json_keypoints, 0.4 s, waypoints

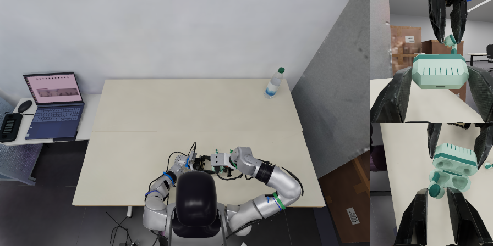R 200 -129 179, 2 22 -98, 100 -3 1, 17. L 228 -93 136, -27 -88 39, -96 29 0, 53. Camera -98 26 1049, 52 1 -85, 0 -100 -2
{"right": {"points": [197.2, -155.1, 296.1, 181.3, -128.1, 178.8, 218.2, -129.1, 179.3]}, "left": {"points": [260.4, 12.6, 89.3, 193.3, -82.6, 136.1, 263.7, -103.7, 136.3]}}

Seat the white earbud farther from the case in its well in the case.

{"right": {"points": [198.8, -155.2, 298.2, 191.5, -128.0, 181.1, 212.7, -128.6, 181.5]}, "left": {"points": [260.7, 12.7, 89.7, 200.8, -84.7, 136.3, 256.5, -101.5, 136.6]}}
